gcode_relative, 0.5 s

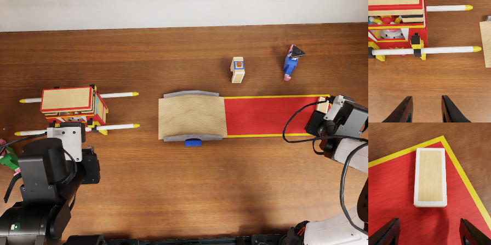R 362 -415 30, 62 -28 -74, -41 -91 1, 53. L 234 254 199, 67 1 -75, 2 -100 0, 26. Camera 66 30 793, 36 -1 -93, -3 -100 0

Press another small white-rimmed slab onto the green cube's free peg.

T1 G91 G1 X10.8 Y-5.3 Z-11.2 A0.2 B0.0 C-0.2 S53.2
T2 G91 G1 X0.0 Y0.0 Z0.0 A0.0 B0.0 C0.0 S27.2
